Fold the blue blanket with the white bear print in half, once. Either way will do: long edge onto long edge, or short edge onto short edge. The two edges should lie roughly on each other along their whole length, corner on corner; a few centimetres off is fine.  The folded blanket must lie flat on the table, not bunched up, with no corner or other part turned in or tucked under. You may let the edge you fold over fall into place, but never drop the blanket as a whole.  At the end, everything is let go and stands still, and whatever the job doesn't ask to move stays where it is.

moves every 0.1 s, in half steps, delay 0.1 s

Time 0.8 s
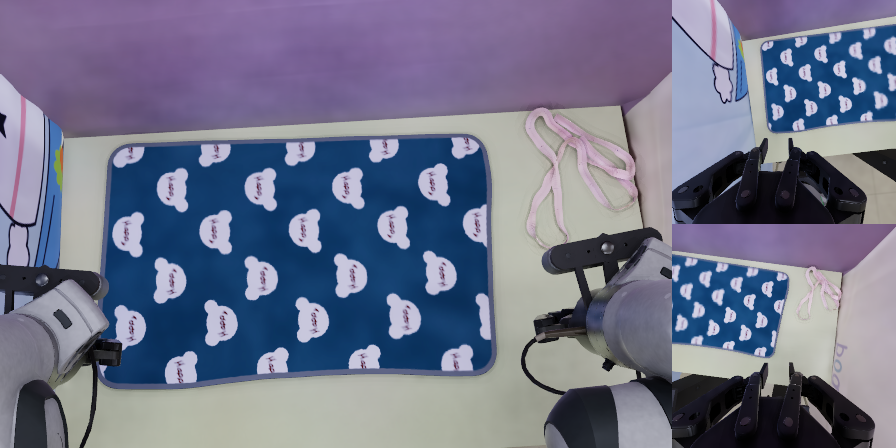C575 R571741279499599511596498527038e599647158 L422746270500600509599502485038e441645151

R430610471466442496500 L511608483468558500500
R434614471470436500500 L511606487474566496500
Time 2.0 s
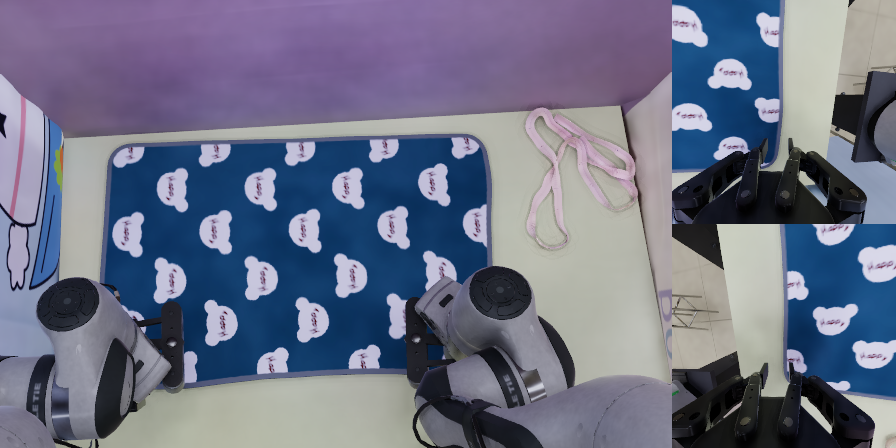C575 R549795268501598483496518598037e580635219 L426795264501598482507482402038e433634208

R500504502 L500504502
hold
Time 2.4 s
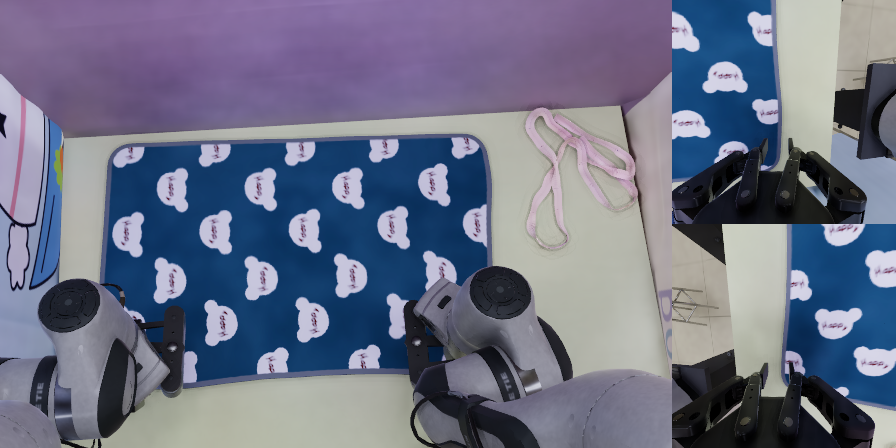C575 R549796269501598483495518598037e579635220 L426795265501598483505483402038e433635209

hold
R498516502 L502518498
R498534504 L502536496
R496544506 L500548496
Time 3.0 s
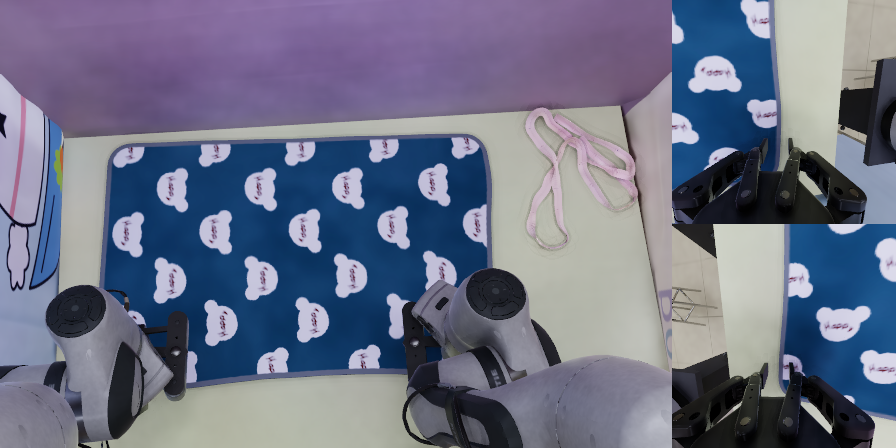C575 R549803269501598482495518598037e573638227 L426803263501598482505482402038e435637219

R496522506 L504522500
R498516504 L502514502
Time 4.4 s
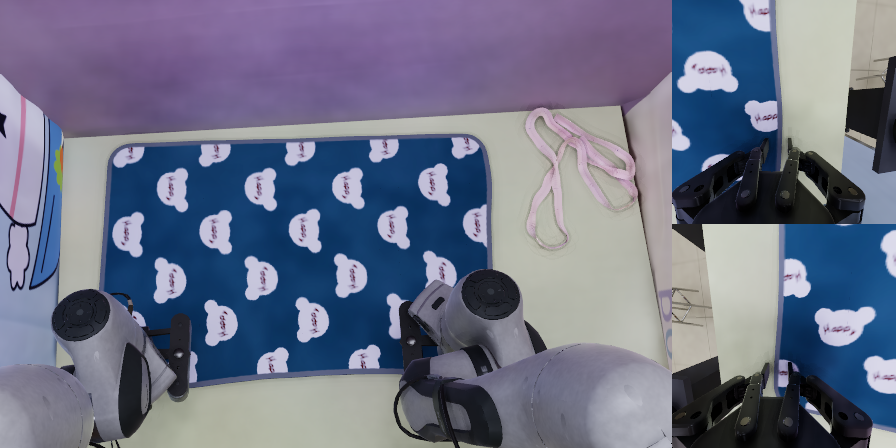C575 R548806271500599483495517598024e571640230 L426806265501599483505483402026e436639223

R501506492500500500476 L501508490498500500475
R500506498500500500484 L501508488498500500484
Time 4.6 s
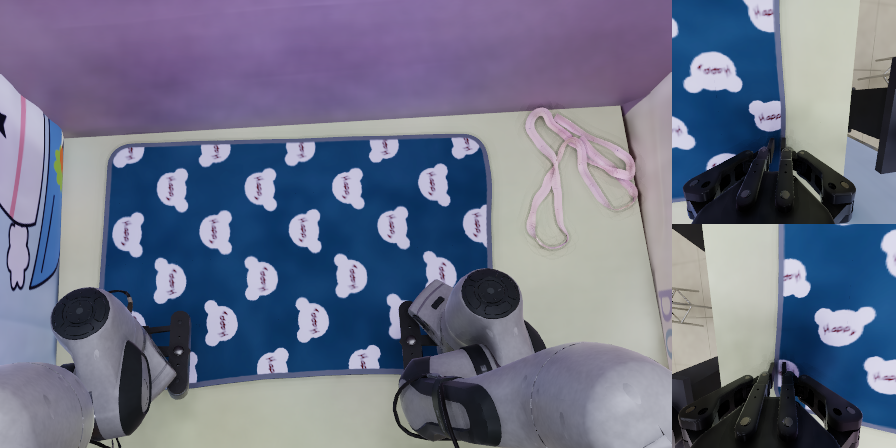C575 R548806269501598482495518598009e570640230 L426806264501599483505483402009e436639223

R500504504500500500491 L500508496498500502492
R500504504500500500491 L500506496498500502492
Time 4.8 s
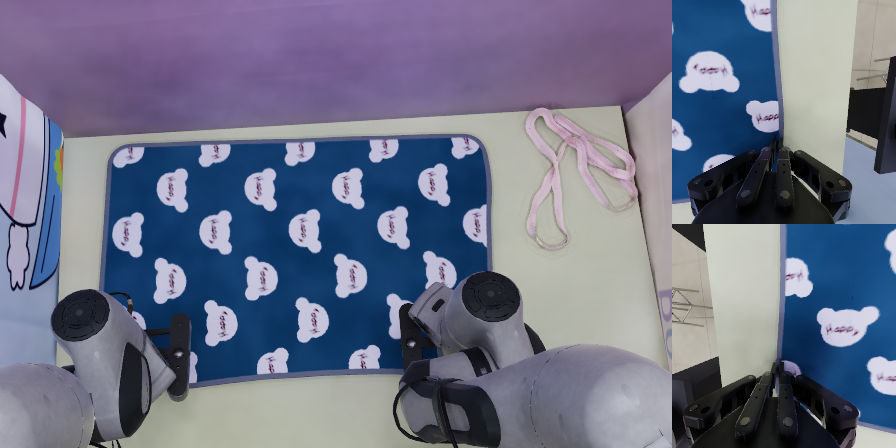C575 R548806269501598482495518598009e570640230 L426806264501599483505483402009e436639223

R500502504500500500491 L500506496498500500492
R500502504 L500506496
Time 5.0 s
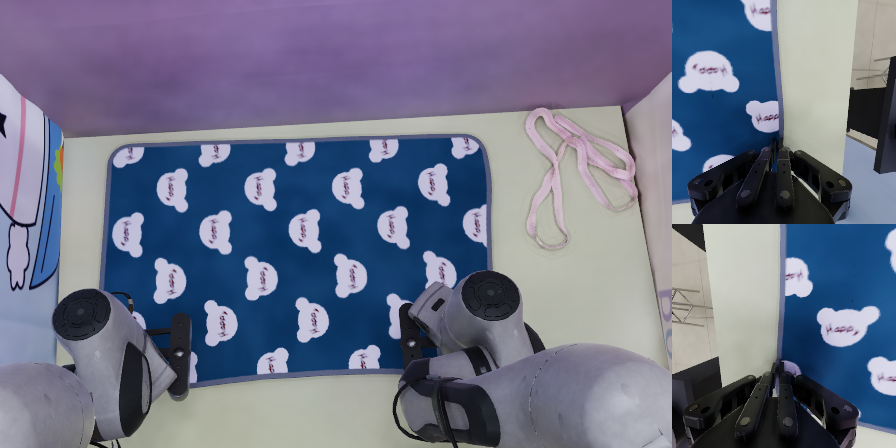C575 R548806269501598482495518598009e570640231 L426806264501599483505483402009e436639224

R500502504 L500506496
R500502504 L500506496
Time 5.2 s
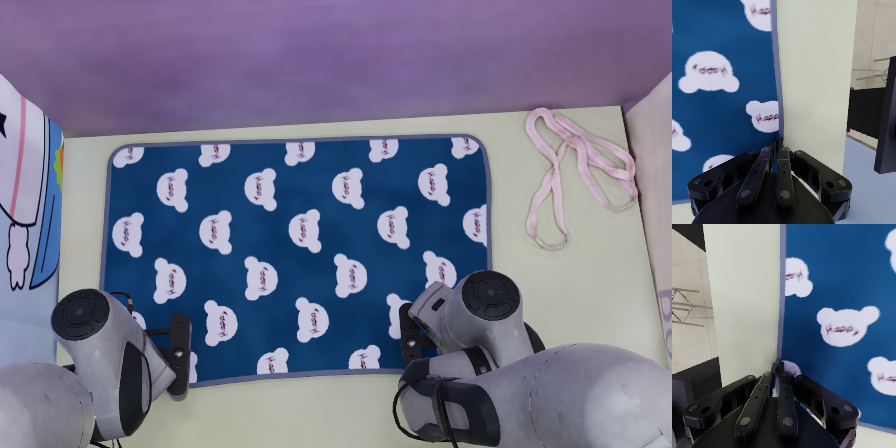C575 R548806269501598482496518598009e570640231 L426806264501599483505483402009e436639224

R500502504 L500506496
R500484506 L500484502
R499464508498500500491 L499464508496498502492
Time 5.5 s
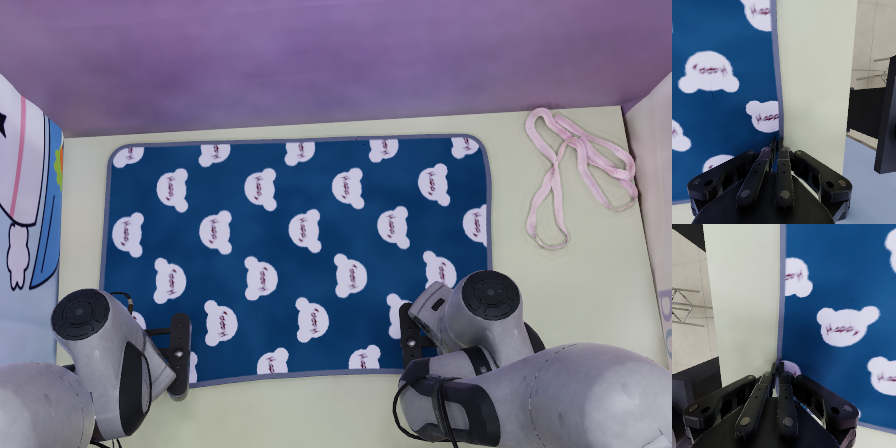C575 R548806270500598482495518598009e571639229 L426806264502598483505482402009e435638222

R499432518496500500491 L499432520494500502492
R498416524494500498491 L498416526494500500492
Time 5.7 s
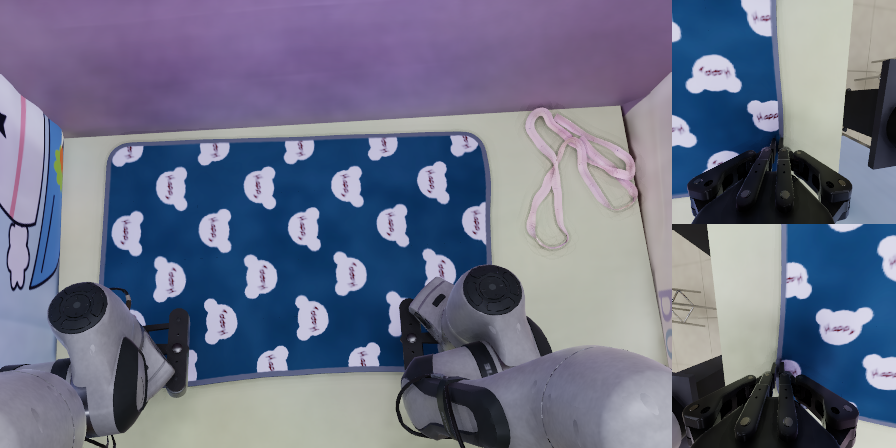C575 R548799271500598481496519598009e575637225 L426799266501598481505481402009e434636215

R499398548500498498491 L497400546502500500492
R498390564508498499491 L498394562508500501492
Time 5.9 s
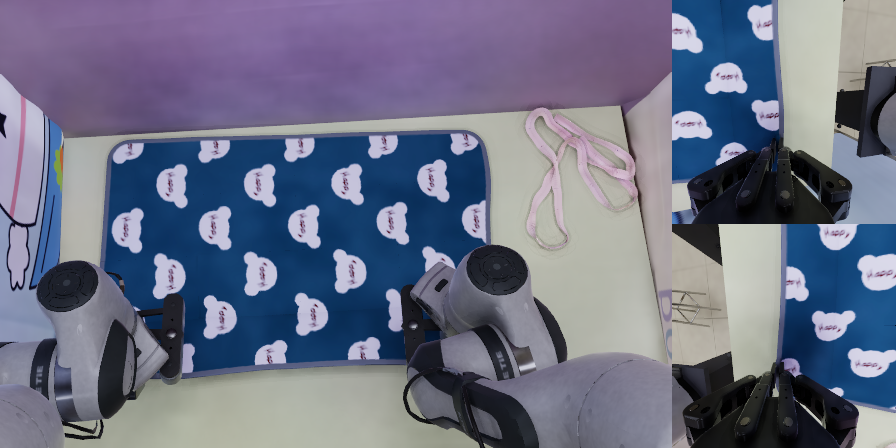C575 R548789276501598481495519598009e581635219 L426789271502598481505481402009e432634206

R499390576514500501491 L497394574514500503492
R499396576516500499491 L497398578514500503492
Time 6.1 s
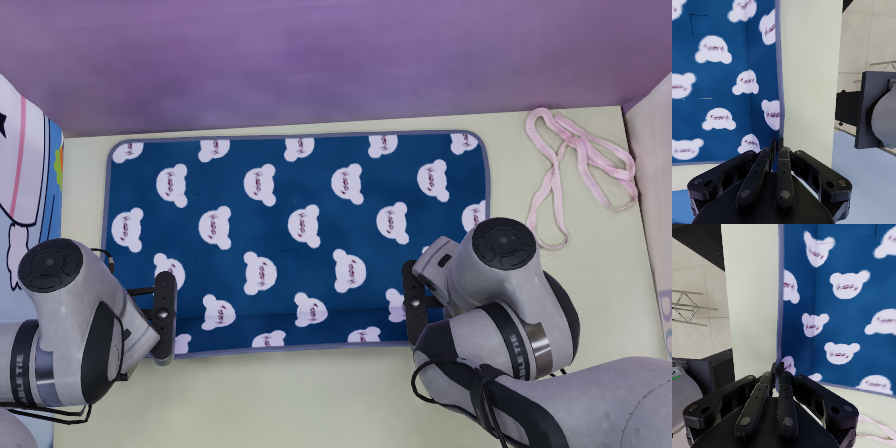C575 R547777284500599486495514599009e586634213 L425777279502599487505486401009e431633198

R498408588518500499491 L496408586518500503492
R496412594518500499491 L496414594518500501492
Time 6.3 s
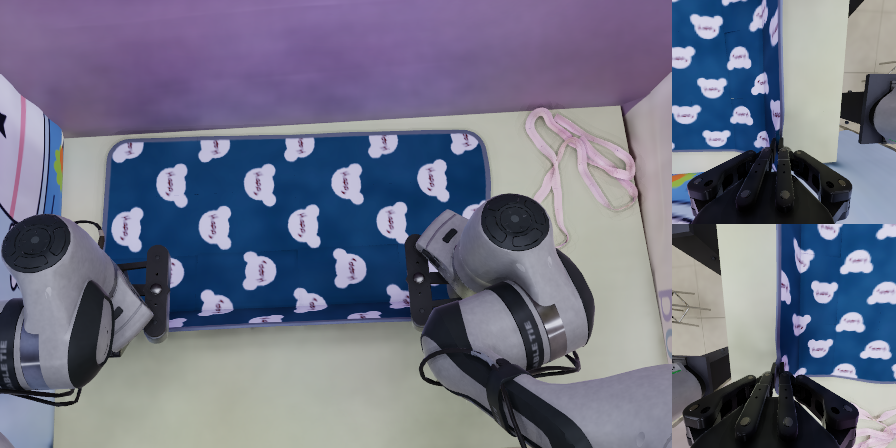C575 R547767294500600493495507600009e588633209 L425767288501600493505493400009e431633194

R497428606520500499491 L495430606518500501492
R498440614520500499491 L496442614518500501492
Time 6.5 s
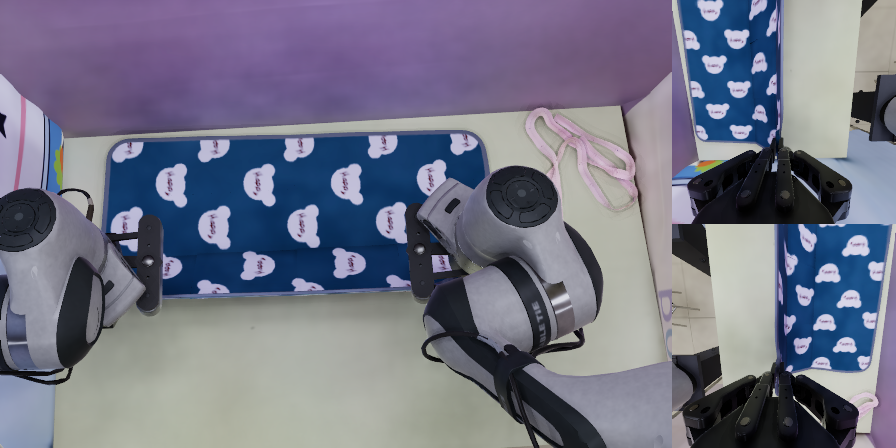C575 R546758304499600501495499600009e589633209 L424758299500600501505501400009e431633195

R495468624522502500491 L495470626520500501492
R495486630522500500491 L495488630522500502492
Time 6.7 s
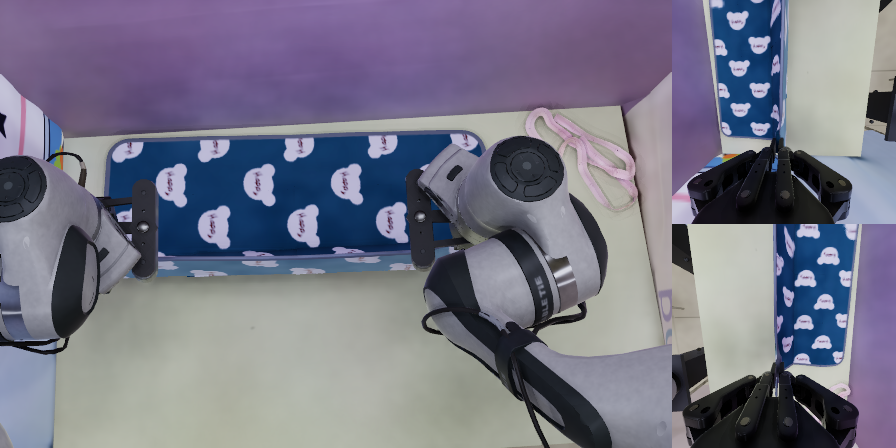C575 R545753317499600509495491600009e586634213 L424754312500600508505508401009e432633200

R495516630522500500491 L495518630522500502492
R495530630522500500491 L495532628522500502492
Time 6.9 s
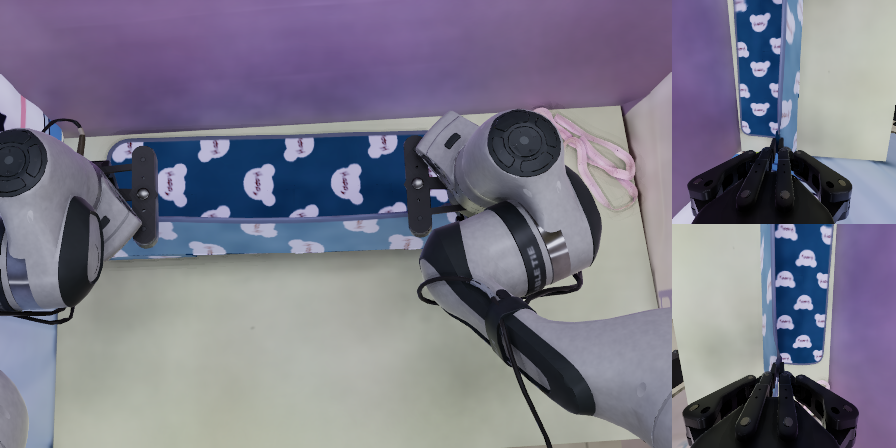C575 R545754331499599517495483598009e582635221 L423754326499599517505517402009e434635210

R496558620522500500491 L496560620522500502492
R496574610522500500491 L494574612524500502492
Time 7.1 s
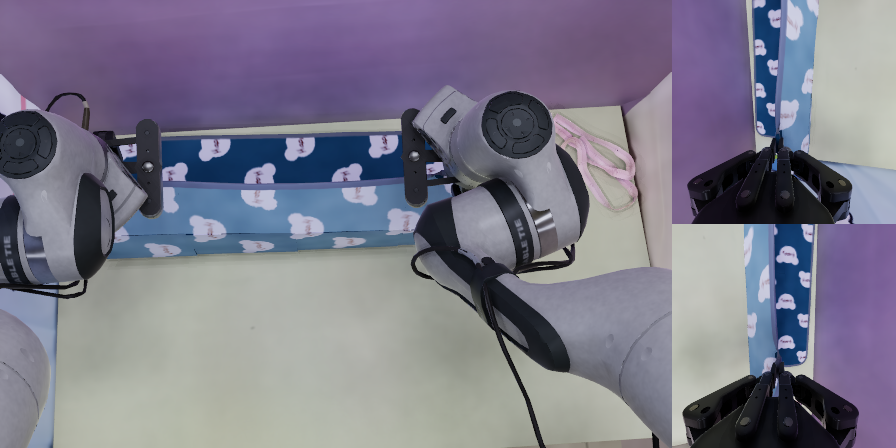C575 R544760344499597525495475597009e578639230 L422760338498597525505525403009e436638221

R497592596522500500491 L497594596522500500492
R496600586522500502491 L498604586522500500492
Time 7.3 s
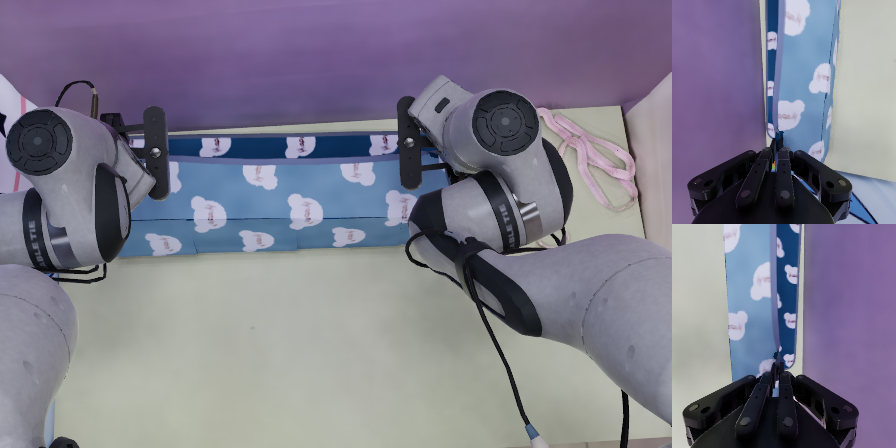C575 R544769354498595533495467594009e573644240 L422769348498595533505533406009e437643232

R498600564516500501491 L497600568516502499492
R498590552512500501491 L500592556512500501492
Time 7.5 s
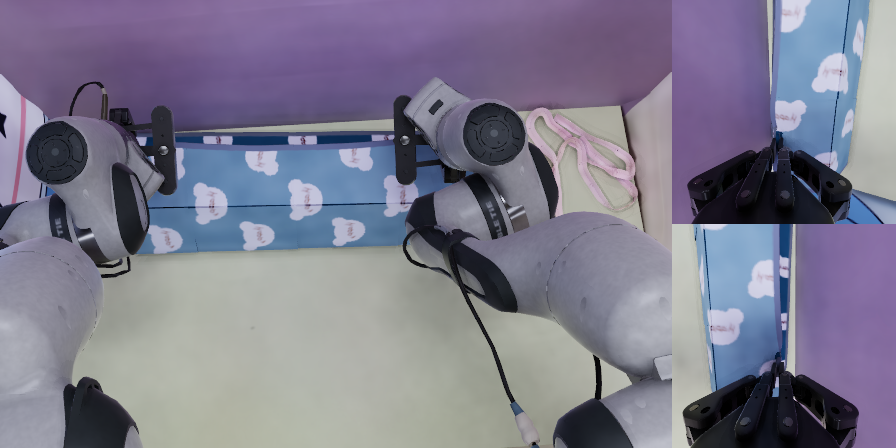C575 R543780362497592539495461592009e569650249 L422781356498592539505539408009e437650242

R498574536508500499491 L499574538508500499492
R498564530508500501491 L500564532508500501492
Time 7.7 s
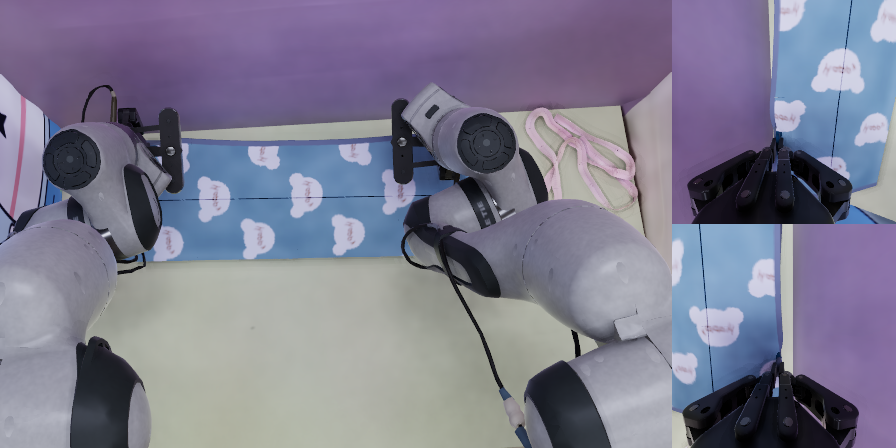C575 R543789365498591541495459591009e566656255 L422789360498591541504541409009e436656249

R499546520 L500546522
R499532516 L501534518504500500492
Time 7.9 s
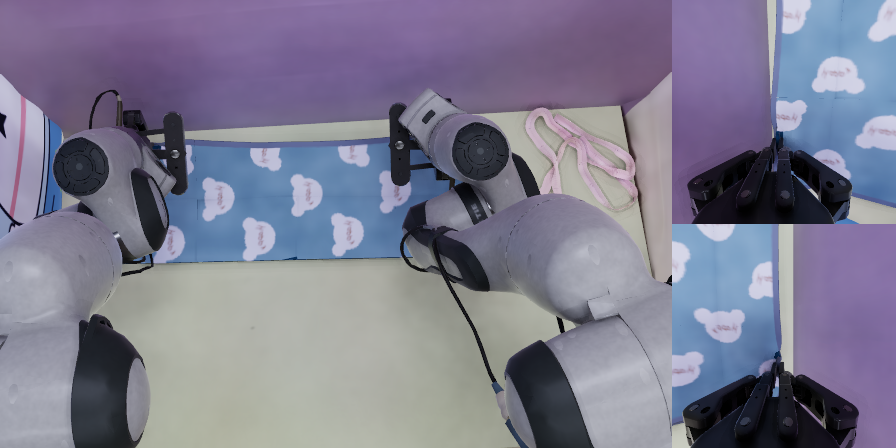C575 R543795367497590543496457590009e564660259 L421795362497591542504543410009e435660253

R499512510 L501516510
R498504504 L500506504
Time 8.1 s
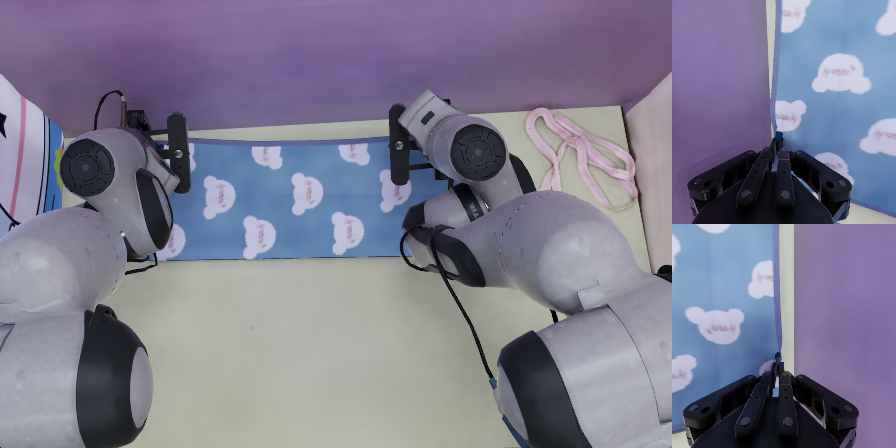C575 R543796369498590543496457590009e564662260 L421797363497590543505544410009e434661255

hold
hold
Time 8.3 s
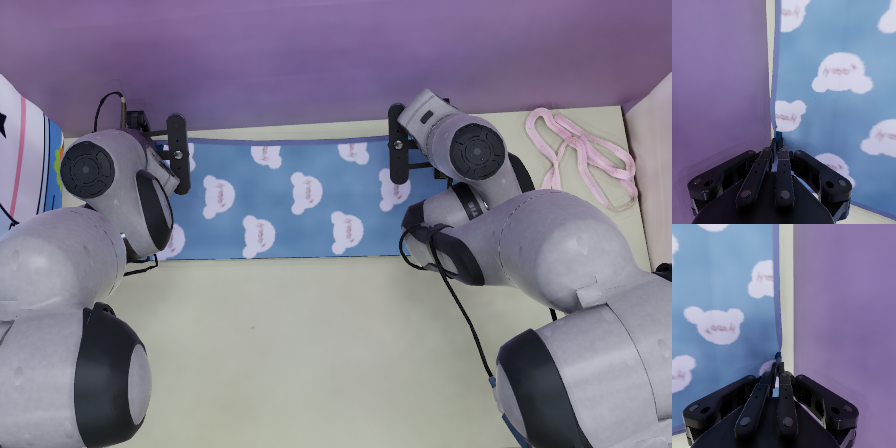C575 R543796369498590543496457590009e564662261 L421796363497590544504544410009e434662255

hold
hold
R500498500502500500540 L502500500500500498540
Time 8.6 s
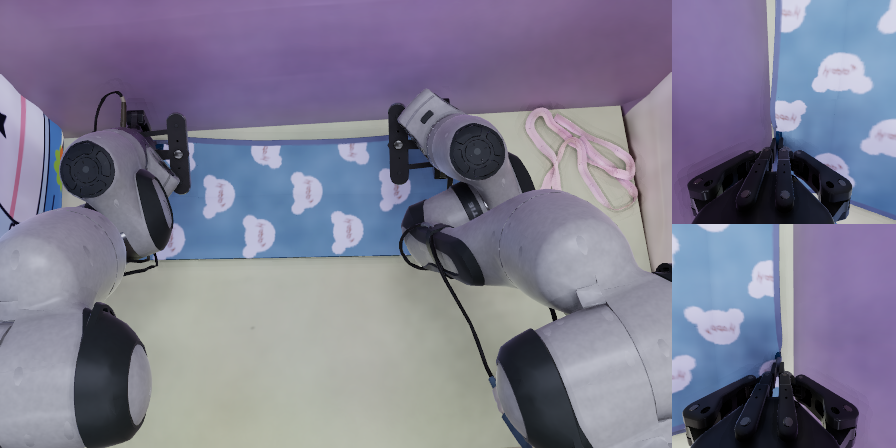C575 R543796369498590543496457590009e564662261 L421796363498590544504544410009e434662255

R500498500502500500540 L500500500500500498540
R501474492500500500540 L500476494498500500540
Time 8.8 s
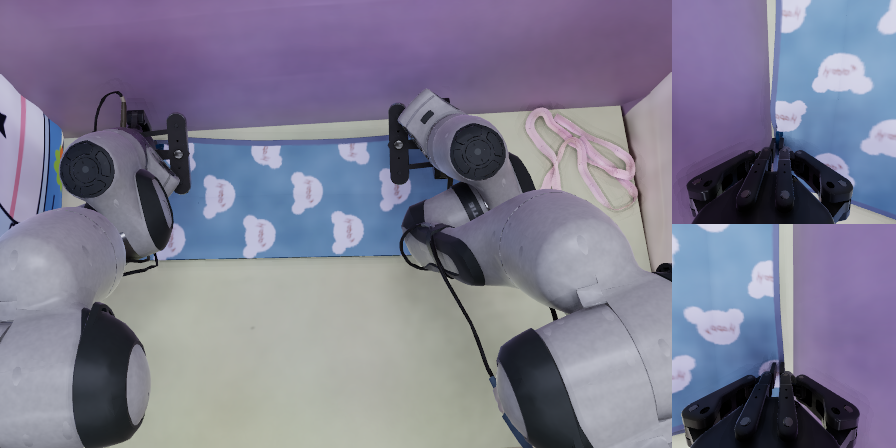C575 R543796369497590544496456590019e564662260 L422796363498590544505544410020e434661255

R501452486498500498540 L501452488498500500540
R502414466494500498540 L504414464494500500540
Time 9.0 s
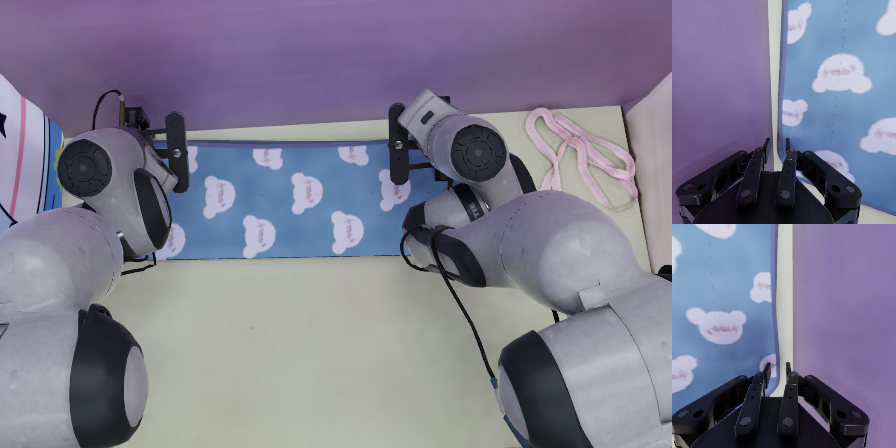C575 R543791368497590543495457590037e565659258 L422792363498590543505543410039e434658252

R503398450490500499540 L500398446490500499540
R507398428488500499540 L499400426486500501540
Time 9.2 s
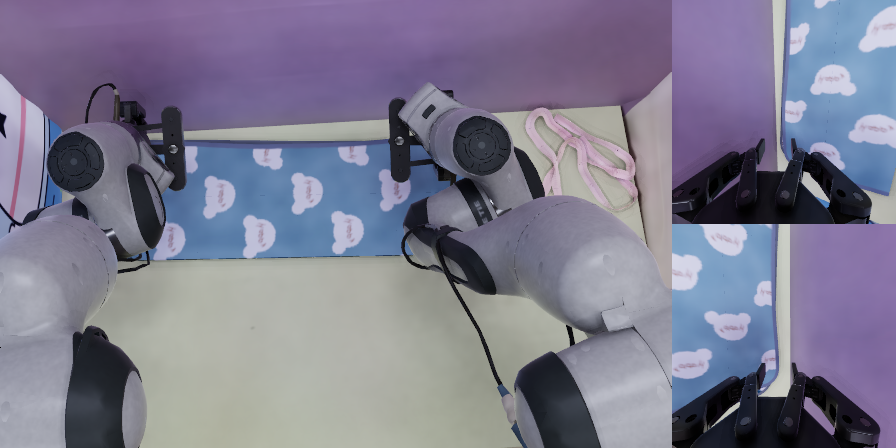C575 R543781363498591540495459591055e568651250 L422781358499591541505541409057e436651244

R508408418486500499534 L504410418486500501533
R504436420488500499525 L502438420488498501524
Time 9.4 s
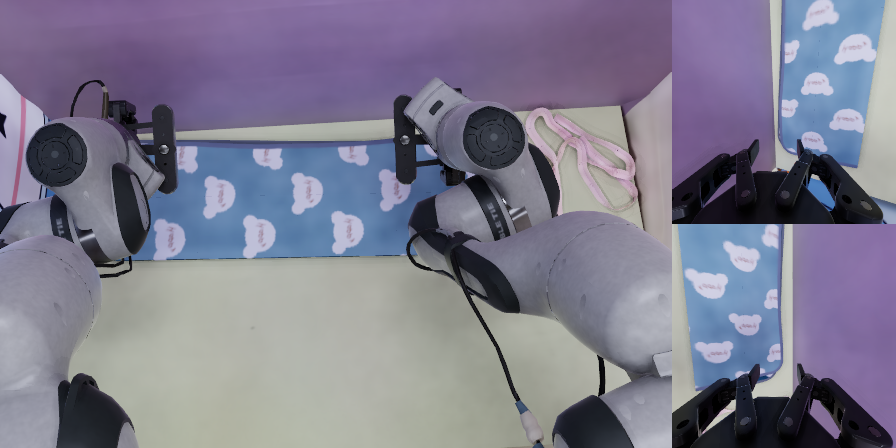C575 R544771355498593536495464593073e573644241 L422771350499593536504536407076e437644234

R503450430490500499516 L501450428490498499514
R504470448494502500507 L500470446494500500505
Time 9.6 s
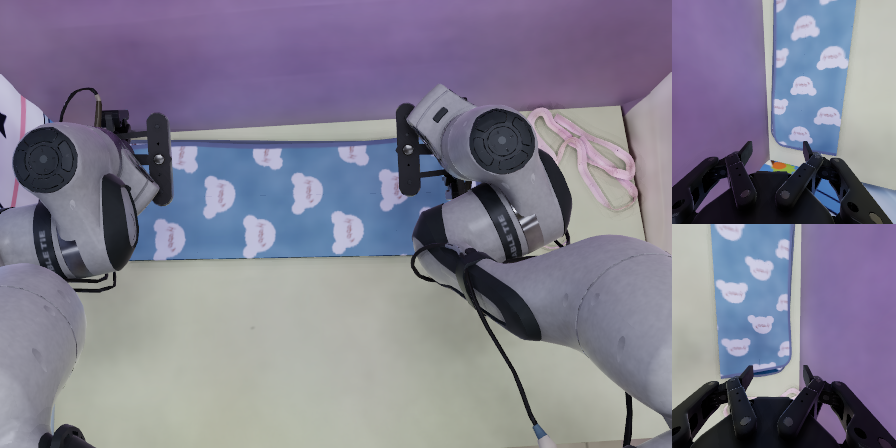C575 R544765347499595532495468594089e576640234 L423766342499595532505532405090e436640225

R503478460 L501476460496500500500
R499490482 L501492480
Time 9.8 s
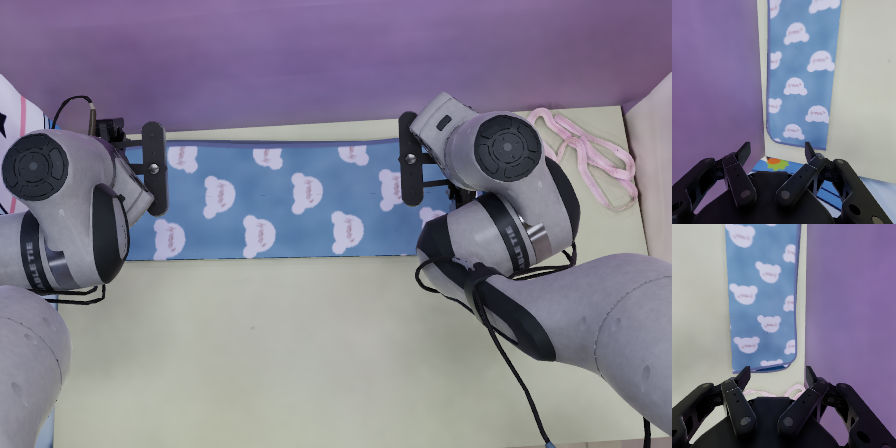C575 R544763343499595531496469595089e578638230 L423763338499595531505531405090e436638221

R500498494 L500498494
hold
